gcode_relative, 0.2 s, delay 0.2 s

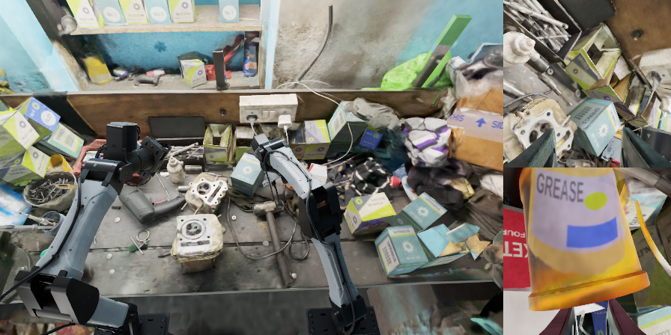R 486 -227 97, 31 -67 -68, 95 27 16, 23. L 420 208 291, 69 -30 -66, 41 -58 70, 43. Camera -98 -24 965, 57 -3 -82, -3 -100 1

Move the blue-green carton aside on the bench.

T1 G91 G1 X-1.6 Y4.2 Z2.7 A1.2 B0.3 C-0.4 S23.9
T2 G91 G1 X0.0 Y0.0 Z0.0 A0.0 B0.0 C0.0 S44.5
